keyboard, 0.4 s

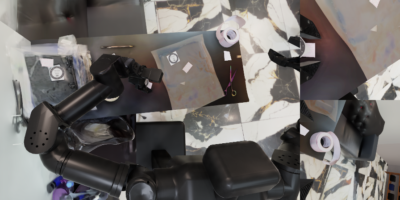R 593 663 295, -42 58 70, 86 0 51, 103. L 82 850 140, 48 87 -15, -30 0 -95, 45. Camera 866, 9 99 8, 100 -9 0

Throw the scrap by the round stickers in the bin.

L> f2 x25
